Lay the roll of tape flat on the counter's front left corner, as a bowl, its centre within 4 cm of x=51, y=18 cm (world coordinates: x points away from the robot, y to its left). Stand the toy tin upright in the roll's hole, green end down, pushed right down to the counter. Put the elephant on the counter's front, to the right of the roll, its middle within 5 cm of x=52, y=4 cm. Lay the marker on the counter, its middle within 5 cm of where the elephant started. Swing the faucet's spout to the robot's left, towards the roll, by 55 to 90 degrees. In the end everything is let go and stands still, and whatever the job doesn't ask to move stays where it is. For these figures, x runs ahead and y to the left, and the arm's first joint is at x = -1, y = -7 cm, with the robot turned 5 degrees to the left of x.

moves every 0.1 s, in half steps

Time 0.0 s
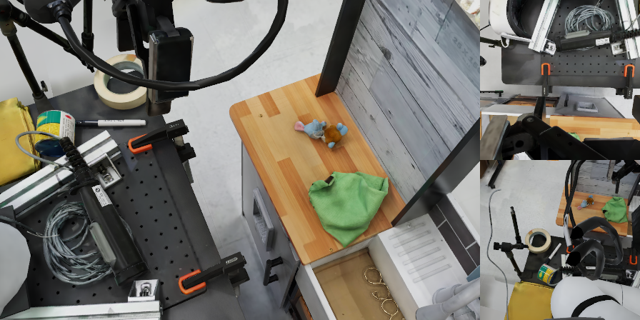C563 R477597319482597481458510590088e379518286

R494518516502498499460
R487534533504494499460
R477566565505488496462
R468590591509486495473
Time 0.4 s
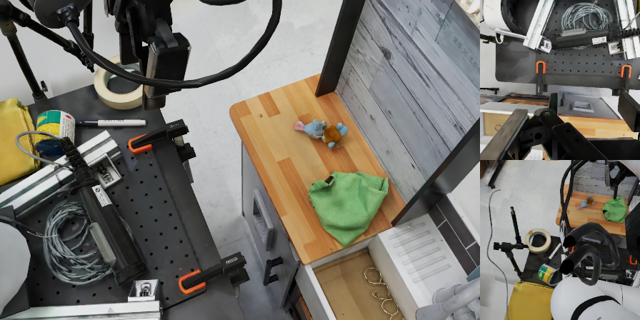C563 R475603324483597482454509588061e380518286

R459608610510484493482
R455618615510484493492
R453622618510482493500
R455622617513482494500
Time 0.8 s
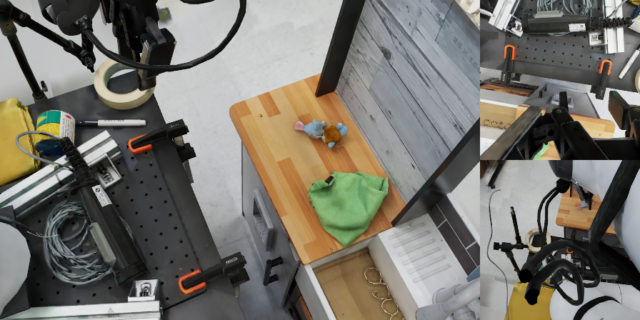C563 R469620341489598485445506583048e382517287

R456622619513484494500
R456622619513484494500
R458624619511484495500
R458628619510484497500
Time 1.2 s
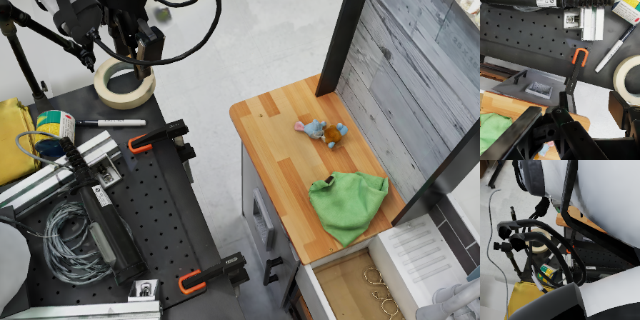C563 R462638358495599490436505577048e391515292

R460634614510486497500
R461642609512486499500
R466646596512484499500
R472648583510484499500
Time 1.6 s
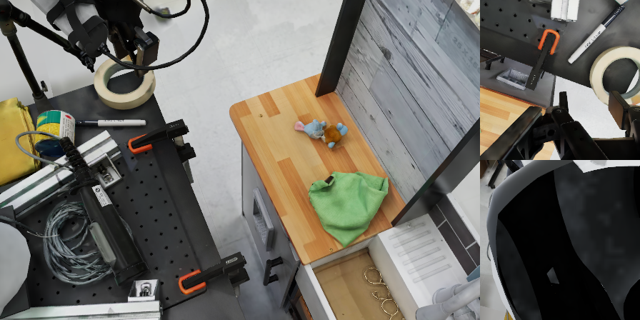C563 R457657373498600495429502571048e406514305

R481636564510484497500
R487626550508486498500
R492602538508488500500
R499580532506492500500
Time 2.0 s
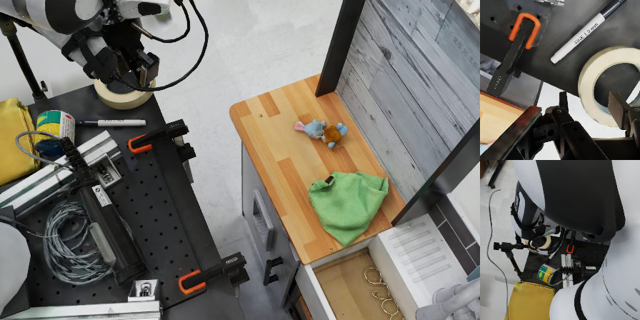C563 R453675378500600498423501564048e422518317

R507548523
R510524520
R509508518
R508500514
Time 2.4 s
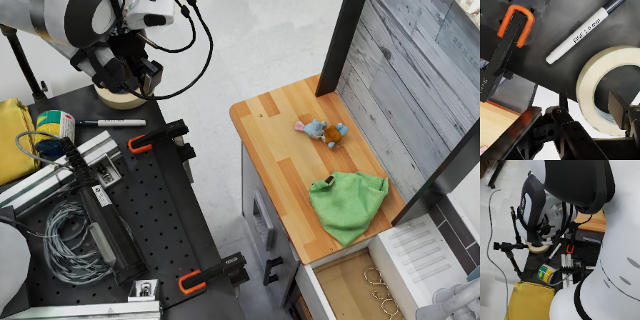C563 R453680380499600499423499563048e428521321

R508498512
R507498510
R509498508
R509498508
R509498508
R509498508
R509498508
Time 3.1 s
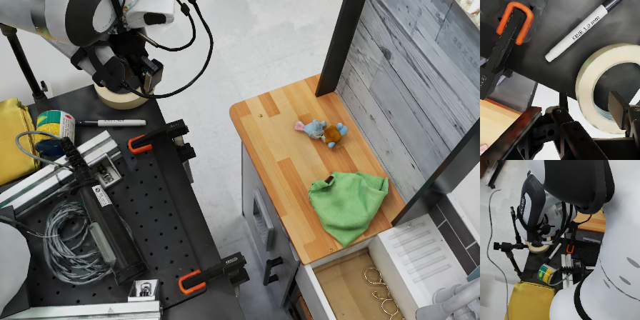C563 R454680380499600500423500563048e428521321

R506498507
R504500505
hold
hold
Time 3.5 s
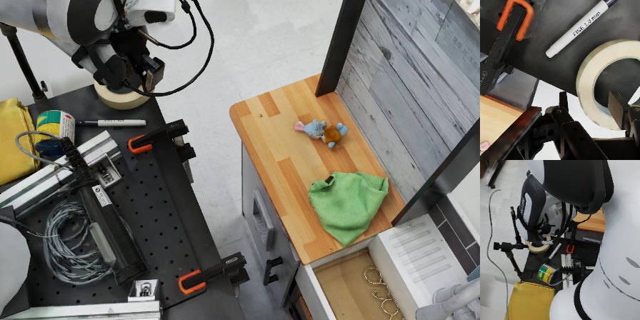C563 R454680381500600500423500564048e428522322

hold
R500516500
R500532500
R498546501
R497554503
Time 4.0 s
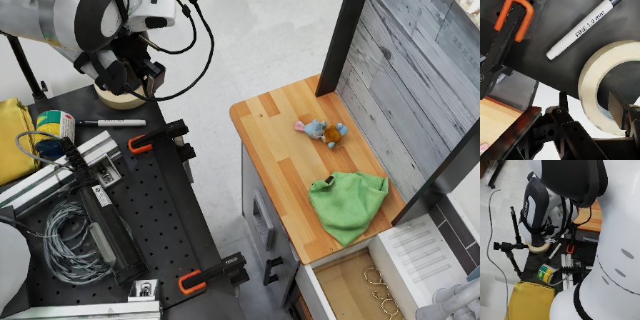C563 R455683381501600500423500563048e430523324

R497554505
R499552504
R499536504
R501522504
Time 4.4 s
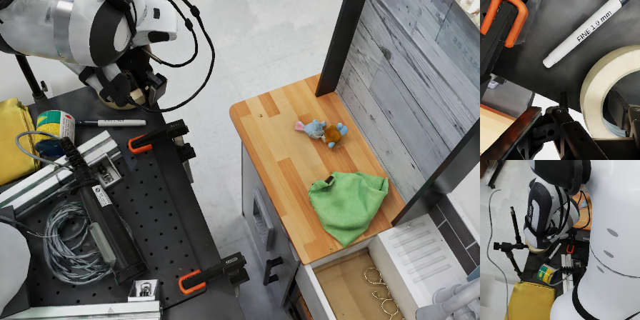C563 R454690381500600500423500564048e435527329

R502510506
R504502505
R501498504
hold
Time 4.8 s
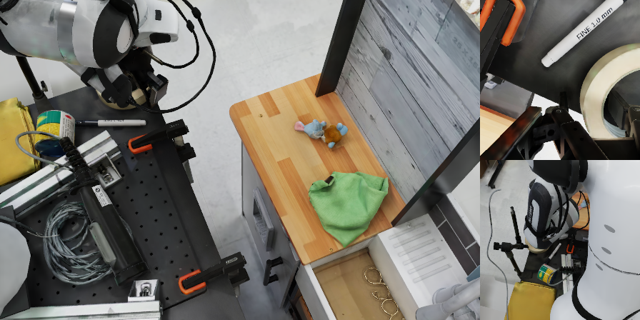C563 R454691381500600500423500564048e435528331

hold
hold
R500498500500500500460
R500498500500500500460
R500498500500500500460
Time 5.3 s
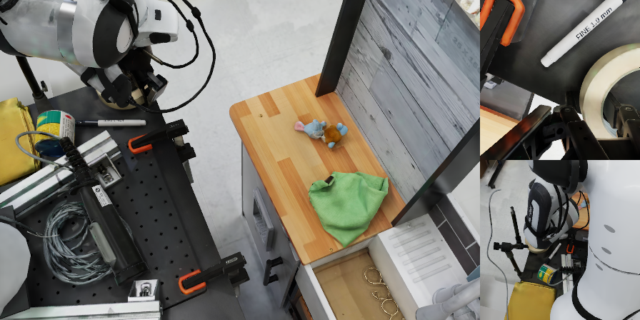C563 R454691381500600500423500564030e435528331

R500498500500500500465
R500498500500500500475
R500498500500500500477
R500498500500500500477
R500498500500500500477
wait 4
R523496506
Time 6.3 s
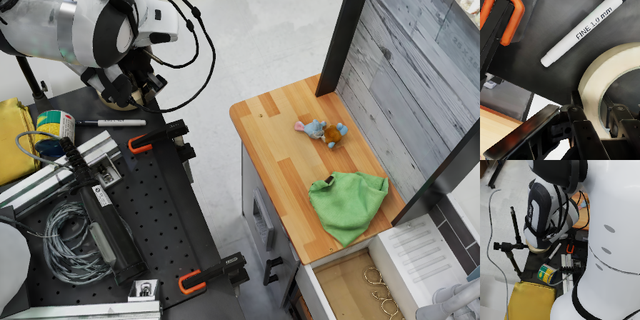C563 R454691381500600500423500564023e436528330

R545494512
R558470512
R560452512
R570446504496502501490
